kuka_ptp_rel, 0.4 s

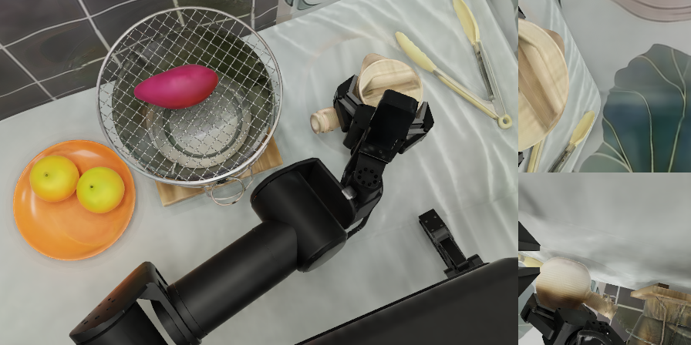R joints 32 -53 67 -118 53 68 -44, 132 -230 51, 95 8 -29, 27 24 93, 16. L joints -24 6 -77 -88 33 15 35, 350 -240 89, 69 -62 -38, -67 -74 1, 106. Camera 165 44 841, 17 -6 -98, -34 -94 0

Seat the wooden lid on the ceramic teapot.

R: GRIP(16.6)
L: PTP_REL {A1 -0.21, A2 5.12, A3 -2.48, A4 -8.81, A5 2.30, A6 1.73, A7 4.39}
L: GRIP(106.6)
